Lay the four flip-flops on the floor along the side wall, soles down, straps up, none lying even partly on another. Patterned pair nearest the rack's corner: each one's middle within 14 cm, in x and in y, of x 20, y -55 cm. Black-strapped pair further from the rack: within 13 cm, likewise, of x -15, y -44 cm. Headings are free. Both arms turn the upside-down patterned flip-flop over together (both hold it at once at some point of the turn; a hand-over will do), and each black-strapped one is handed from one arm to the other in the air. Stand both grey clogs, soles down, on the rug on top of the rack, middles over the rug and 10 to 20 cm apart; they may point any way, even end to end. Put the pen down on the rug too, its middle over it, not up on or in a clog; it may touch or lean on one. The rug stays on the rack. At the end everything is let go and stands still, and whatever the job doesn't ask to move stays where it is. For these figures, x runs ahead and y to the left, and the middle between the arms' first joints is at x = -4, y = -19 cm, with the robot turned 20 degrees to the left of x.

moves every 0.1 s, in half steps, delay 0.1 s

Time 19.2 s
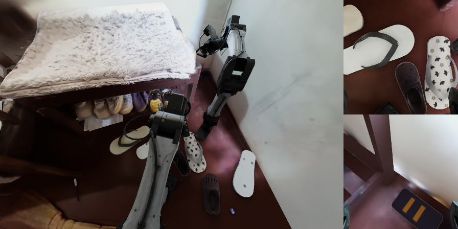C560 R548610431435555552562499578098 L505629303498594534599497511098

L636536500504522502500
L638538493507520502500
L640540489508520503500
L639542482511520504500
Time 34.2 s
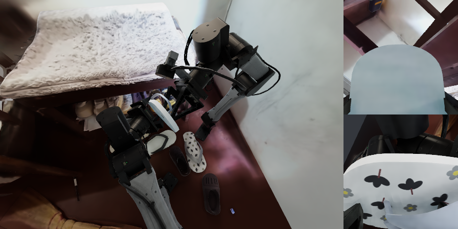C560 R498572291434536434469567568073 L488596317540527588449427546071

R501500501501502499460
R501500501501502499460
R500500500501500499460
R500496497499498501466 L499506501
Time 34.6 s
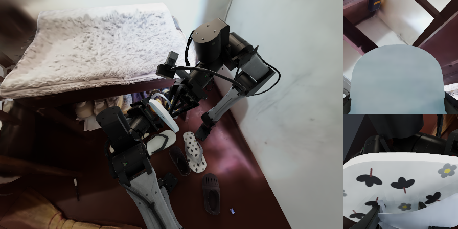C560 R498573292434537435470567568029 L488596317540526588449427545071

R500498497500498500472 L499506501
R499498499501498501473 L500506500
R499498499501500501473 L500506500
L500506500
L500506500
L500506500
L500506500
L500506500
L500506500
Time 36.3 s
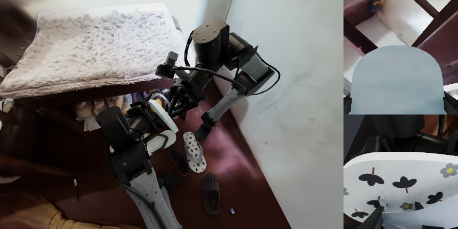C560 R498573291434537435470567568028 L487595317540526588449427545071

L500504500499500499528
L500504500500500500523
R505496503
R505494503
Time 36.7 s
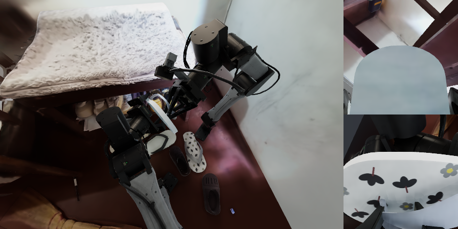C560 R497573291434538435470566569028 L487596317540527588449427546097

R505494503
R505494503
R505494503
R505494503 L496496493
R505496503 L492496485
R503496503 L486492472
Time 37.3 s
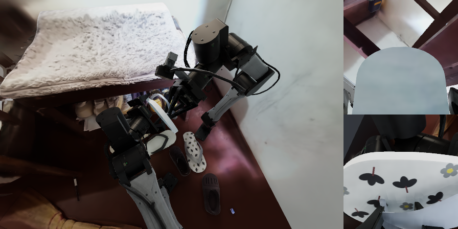C560 R498573291434537435469566569028 L487597316539527588447428545097

L484484461
L484472455505506506500
L487456452512508511500
R500488494500496506490 L487454461516510518500
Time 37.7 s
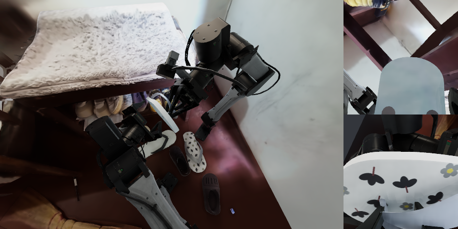C560 R498572291434537435469566568028 L482598309538531587442434548097

R505474488501490510490 L482464471517510522500
R510446481503482524490 L465488485515508535500
R515428471508474536490 L448508495514506546500
R515414481517474549490 L429530499509506559500
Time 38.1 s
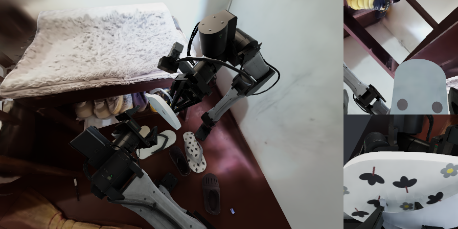C560 R500564291433530432460563567028 L477599304535532588447430547097

R514404495523476560490 L419542497506504567500
R511410533534494563490 L408552493504506574500
R505426565543508561490 L405562486500506578500
R496452595548526551490 L399572477494508575500
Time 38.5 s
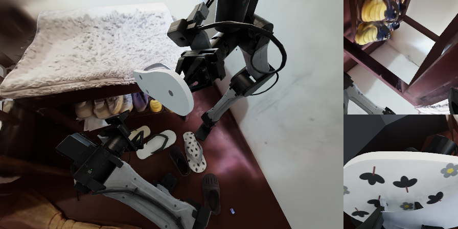C560 R503548296427517434443540572027 L463607303524540588468417546097

R489470608551538543490 L398582470489510572500
R487492615552546529490 L398584460484514570500
R488500623553550520490 L399584453483516571500
R494504626552554513490 L399584443483518571500
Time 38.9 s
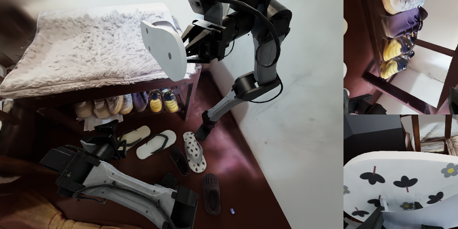C560 R502544318409516462463512592027 L446619297511551585495415552097

R497506626552554507490 L398584436480520571500
R501510625549554502490 L397582429479522570500
R505510629550556496490 L397580423477524568500
R515512628547556490490 L399580416477526568500
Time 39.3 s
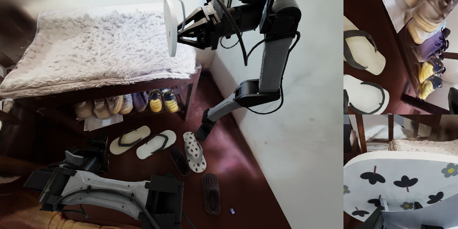C560 R505544340402518501499488599027 L429631286497560580524423559097

R525508630546556486490 L401580412476528567500
R537508630544558483490 L402580408475530565500
R545510629542558478490 L402580405473530564500
R559516624539556471490 L397576404472532565500
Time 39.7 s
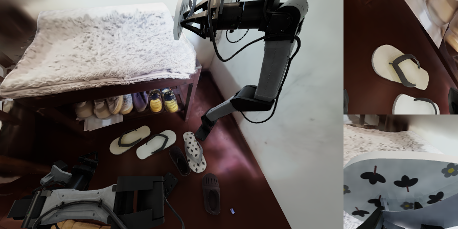C560 R513543360410518540532466588027 L412644271484565574551441563097

R571520619535558467490 L392572406470534566500
R580532611528554459490 L383566414466538567500
R586544603523552453490 L376562420465540569500
R589574595510546445490 L385564439465538560500
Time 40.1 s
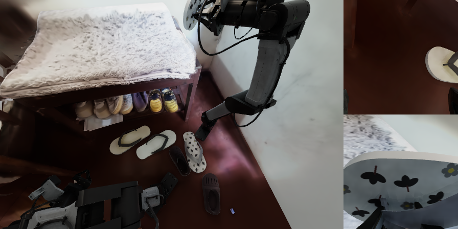C560 R527545377434521572553446565027 L395658257473568568574470560097

R590600589499540442490 L398568454467534550500
R586630579485530438490 L429564472475526535500
R581644564477522438490 L452560481482520524500
R572656548470510439490 L471544488488512513500
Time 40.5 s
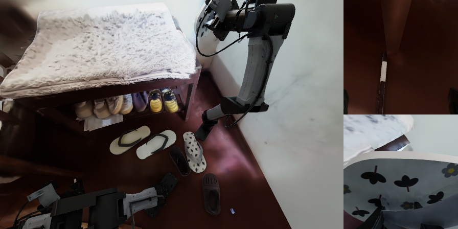C560 R542562390459541582549435558027 L383669252467570563585493551097

R567664540465504443490 L482536492494508508500
R562670531459498445490 L489524496496506504500
R558674523456494448490 L493518498
R557674513456490451490 L496516498
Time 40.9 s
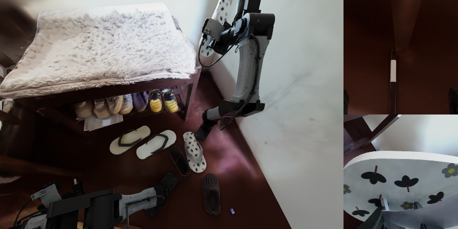C560 R551588394476566571533437570027 L381672251466571562587498549097

R559676506456488453490 L496514498
R561672502457484455490 L496514498
R561670497456482456490 L496514498
R563670490454480458490 L496510498
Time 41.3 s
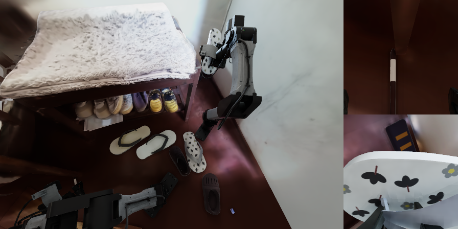C560 R560615395489585552517450585027 L381673251468571562587497549097

R565672486451480460490 L493502498
R565676480449478460490 L493496498
R567680473446478463490 L493494498
R568676462447478464490 L493494498
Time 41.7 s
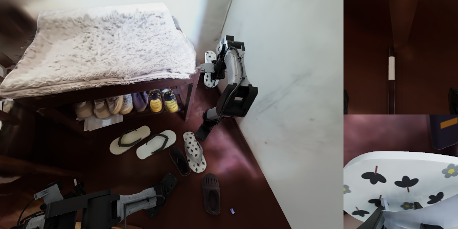C560 R569640393503595531500469595027 L381674251468571562588497548097

R567672454445478466490 L494494500
R557660450451478471490 L497496500
R547648448456480475490
R530626452467486484490
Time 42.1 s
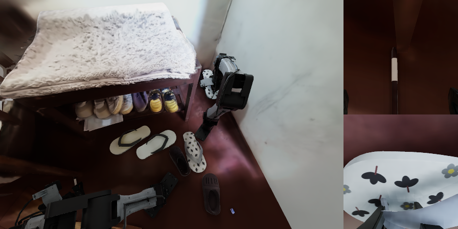C560 R578665390516598512488490599027 L380674251467571562588498548097

R518610457475490490490
R511586464480494496490
R505572463482496497490
R502556466484498500490
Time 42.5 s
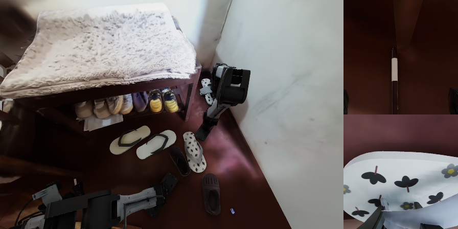C560 R580677389520598508484495599027 L380674251467571562588498548097

R499548466486500499490
R499538469487500501490
R499532469487500501490
R498528470487500501490
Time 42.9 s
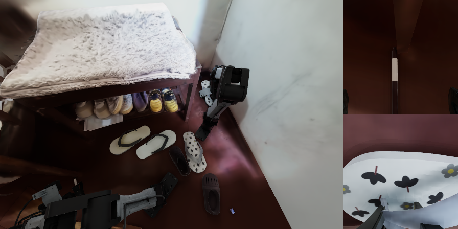C560 R580679389520598507484496599027 L380674251467571562588498548097

R498528470487500501490
R498528470487500501490
R498528470487500501490
R499522474490500501490
R501512486
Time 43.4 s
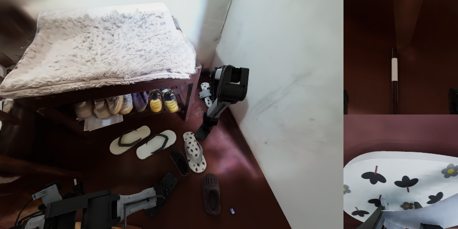C560 R580682385520598503484500599027 L380674251467571562588498548097

R500504494
hold
hold
hold
R501502499499500501540 L497512500500498500460
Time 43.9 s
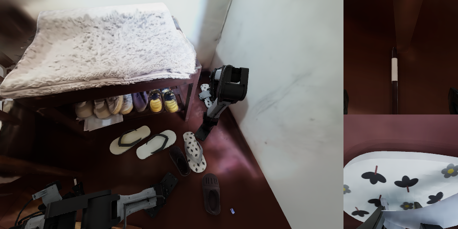C560 R580682385520598502484501599027 L380674251467571562588498548097

R501502499499500501540 L493522498500498500460
R497490500500500500537 L492546497500498500465
R493480501500498500509 L496568498500498497484
R490456504 L504574499500498494492
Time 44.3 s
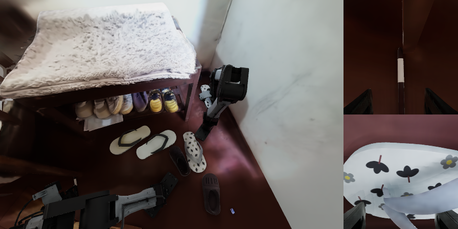C560 R580683384520598501484503599072 L377677250464570561587502549043

R488432508 L515574502502498490500
R487412525511500498500 L522562504502498490500
R485406529516502497500 L522550504503498492500
R487420525514502498500 L522536504502498493500
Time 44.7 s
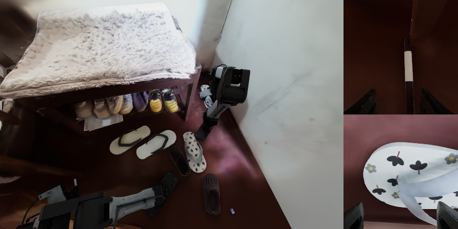C560 R578674382519598497483506598072 L376685250464570561587501549043

R490434522514504498500 L522528504502498493500
R495456518511504498500 L522524504502500493500
R496468517510502499500 L522522504502500493500
R496474514510502499500 L522522504502500493500
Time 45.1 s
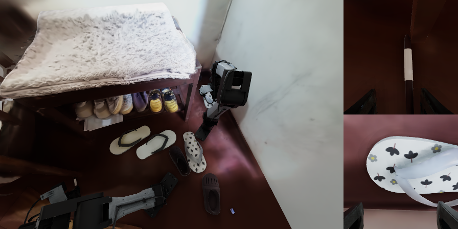C560 R578669383520598499484505599072 L376686250464570561587501549043

R496474517510500499500 L522522504502500493500
R496474517510500499500 L515516502
R498476515510500499500 L508510501
R498480513507502499500 L508508501
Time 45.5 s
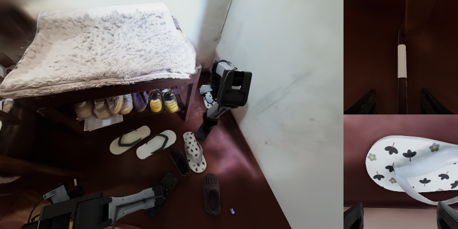C560 R577667384520598501484502599072 L378687251465571562587499549043

R497490505 L508508501
R498496504 L508508501
L508508501
L507508499
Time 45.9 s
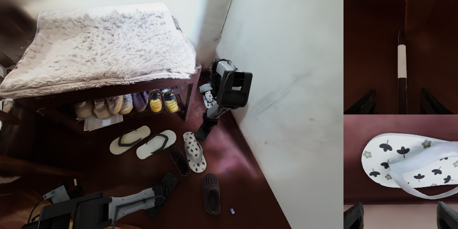C560 R577666385520598502484501599072 L378687251465570562587499549043

L507508499
L506508500
L504506499
L504506499
L504506499
L504506499
L504506499
L503506500
L503506500
L504506499
L503506500
L503506500
L503504500
L503504500
L503504500500500497460
L503504500500500497460
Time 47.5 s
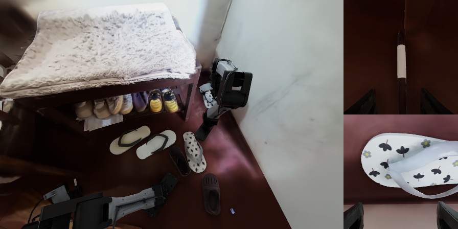C560 R577665385520598503485501599072 L378687251465570563587500549020

L503504500499498499480
L500504500499498499494
L500504500499498499494
L501504499497498497494
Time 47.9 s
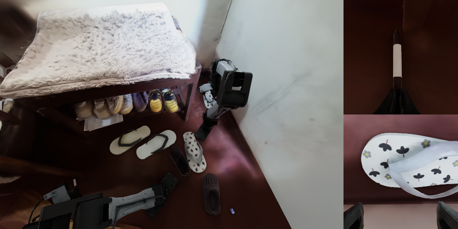C560 R577665385520598503485501599072 L378687251465570563587499549007

L500504497
L500504497
L500504497
L500504497
L500504497
L500504497
L500504497
L500504497
L500504497
L500504497
L500504497
L500504497
L500504497
R494484505505500503526 L499494496499498499509
R489470512508502506526 L499484496
R477436523519504512513 L497460497
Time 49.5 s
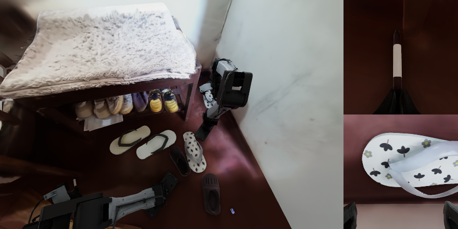C560 R577664385520598502485501599097 L379687251466570563587498549007

R468412531529508517500 L492434497
R452380537541510525500 L475390493498494507500
R441362536548510533500 L458348492499490517500
R434350531550510538500 L430296493502484533500
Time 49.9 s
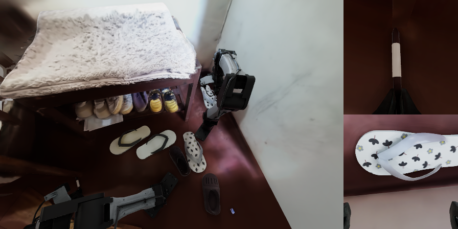C560 R573646390514598517489484598097 L385686250475575561584485553007

R430346527550510541500 L409252490503480546500
R426344522551508543500 L414232496506476546500
R424344517550506544500 L428230503509476543500
R422344505548502545500 L444234509510474542500
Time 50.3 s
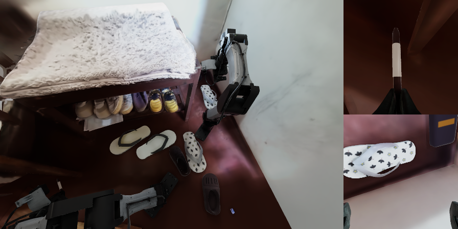C560 R565620394500591542498458591097 L376659247460572557577493563007

R419344499548500545500 L458234516510476542500
R414346491547496547500 L473232521510476542500
R411346480544492547500 L482228524509476543500
R408350469541488549500 L494226524509476546500
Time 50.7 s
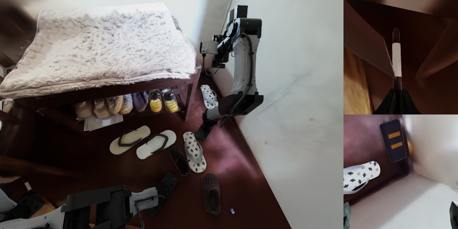C560 R554594394484574565507435576097 L371631248446566552568498573007

R407354465538484549500 L503226521508474549500
R405362456534478550500 L516214521509476556509
R405368453529474551500 L531194523509478561500
R403380447522468552500 L564210542509484559500
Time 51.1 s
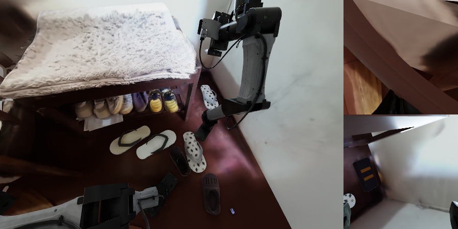C560 R540569388462551577514421559097 L368604248432559543555503583007

R400386439519462552500 L584246559510490550500
R399412429507454547500 L608298586509500537500
R400434423496450544500 L620328605509508532500
R406462415487448533500 L633358623507516526500
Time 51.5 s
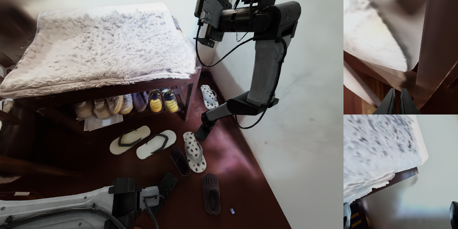C560 R523552375432530567518418555097 L379581260426552543553506584007

R412480407481446527500 L637374627506520524500
R428500398478448520500 L635398631504526520500
R440514393475448514500 L628416630505526517500
R454542388472450501500 L624420628509528516500
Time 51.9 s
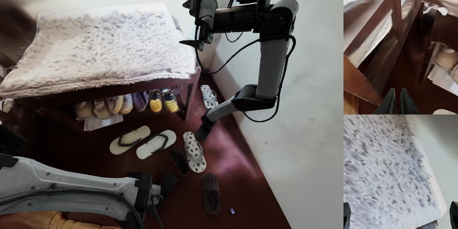C560 R508550357410527535503425567097 L396577284435555553566505575007

R467550385473450497500 L621416622513526518500
R480564384476452491500 L621390615524524524500
R489574385478452487500 L618370609532520527500
R498584387480454483500 L607354609541518531500
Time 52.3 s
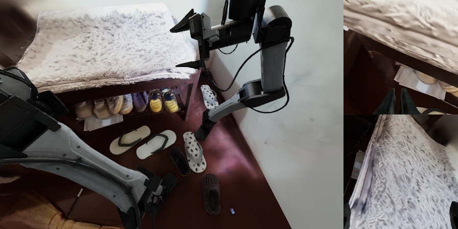C560 R504560335406533499476434571097 L412574309446554565579504562007

R503588388480456480500 L591352612548516530500
R510596390481458479500 L568386616543512521500
R515602390483458478500 L554420621536510511500
R523612394483462475500 L538456600525506504500
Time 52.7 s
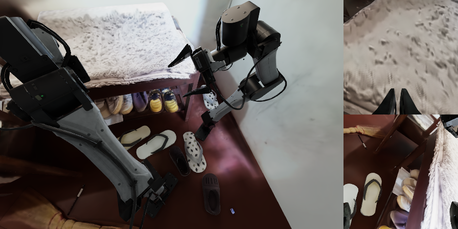C560 R506574314415541468448443564097 L424563334450539577585503553007

R529618394485464474500 L526472578518504503500
R536624399486466472500 L519480539511500501500
R541628405486470472500 L514482519508500501500
R548634409488472471500 L512472505510500502500
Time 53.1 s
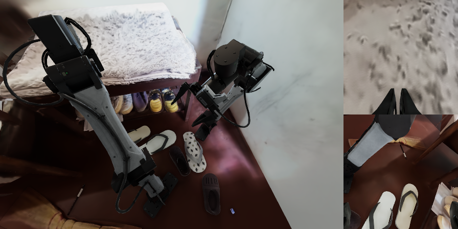C560 R512593295432549446427455551097 L424571346452543577585501553007

R552636411489474470500 L513478502508502501500
R557638417489476470500 L511480504507504502500
R561638422489476470500 L511484504507504502500
R570640428492478470500 L511484504507504502500
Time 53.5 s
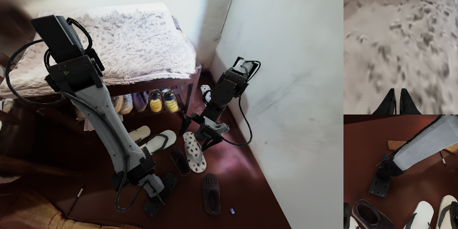C560 R521614279450555433413468538097 L424571347451542576584500554007

R574642429493478468500 L513484502506504500500
R581644434493478468500 L514484501506504500500
R584644441493478468500 L514482501506504500500
R591646452496478469500 L514484501506504500500
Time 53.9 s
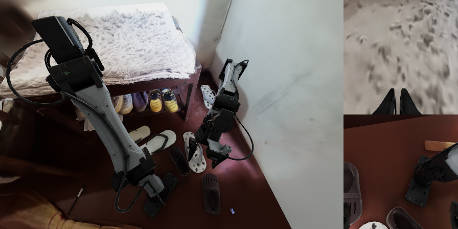C560 R534635266469556423405481525097 L424571347451542577584500554007

R595646459499478469500 L514482501506504500500
R590640471502480469500 L514484501504504502500
R583630482503482473500 L513484499504504502500
R561610491504488478500 L513484499
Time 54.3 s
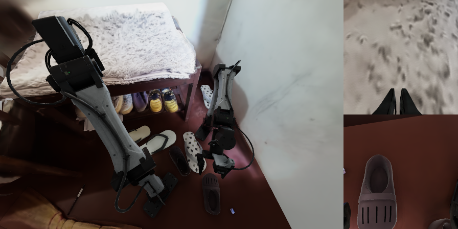C560 R547655258485556419401493513098 L424571347451542576584501554007

R543594494505492482500 L513484499
R524574497505496488500 L510484499
R518562500505496490500 L510484499
R515550505505496493500 L510484499
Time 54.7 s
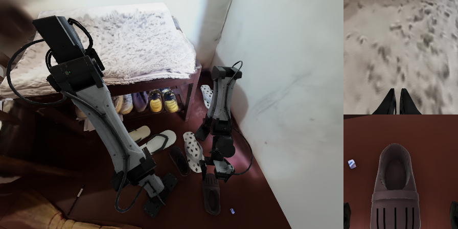C560 R551665255490557419401498511098 L424571347451542576584501554007

R512542508505496493500 L507486499
R512532511503496495500 L500486497
R512526513503496495500 L495488494
R512522513503496495500 L492488494
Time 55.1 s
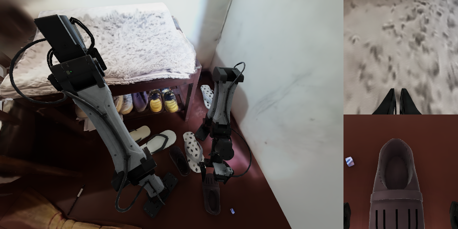C560 R551667254490558419401498511098 L426571348454542578586500551007

R512522513503496495500 L492490494
R512520513503496495500 L492490494
R512520513503496495500 L495492497
R511516512 L497492497
R508508506 L497494497
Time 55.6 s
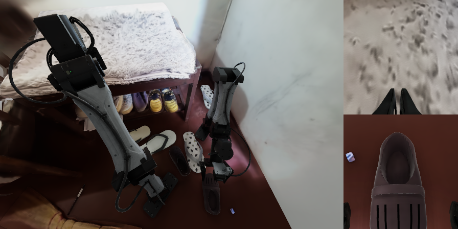C560 R552670256491559420401499510098 L426570348453541578586500551007

R504502502 L497496497
hold
hold
hold
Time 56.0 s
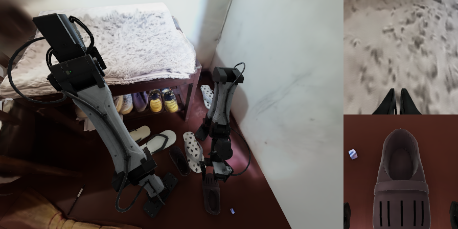C560 R553670256493559420400500509098 L426570348453541578586500551007

hold
hold
R499504496 L499500499500500500538
R499508493 L499500499500500500538
R498524489 L505498490500500500519
